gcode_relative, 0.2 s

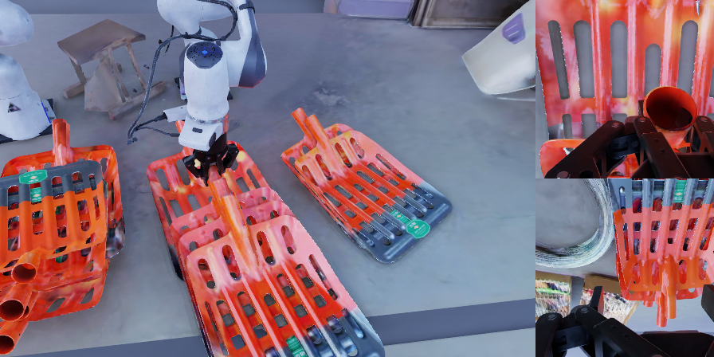R 346 -362 398, 49 -2 -87, 0 100 -2, 88. L 570 157 123, -5 -1 -100, -7 100 -1, 29. Camera 1268 -22 809, -65 31 -69, 40 92 4

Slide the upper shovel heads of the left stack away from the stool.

T2 G91 G1 X-1.5 Y0.1 Z-4.6 A-0.1 B0.2 C0.3 S69.2
